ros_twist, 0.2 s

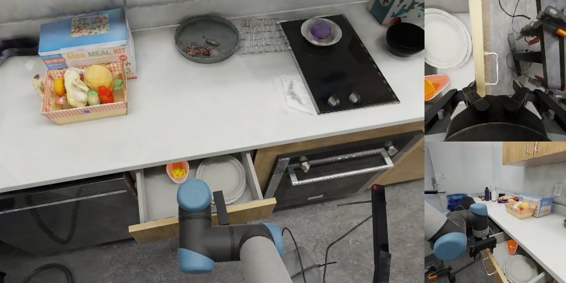R 378 -30 -52, 2 -1 -100, -96 28 -2, 85. Camera 129 55 891, 45 -24 -86, -47 -88 0

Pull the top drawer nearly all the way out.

twist: {linear: {x: -0.057, y: 0.017, z: 0.004}, angular: {x: 0.05, y: 0.04, z: 0.00}}
gripper: {position: 0.085}
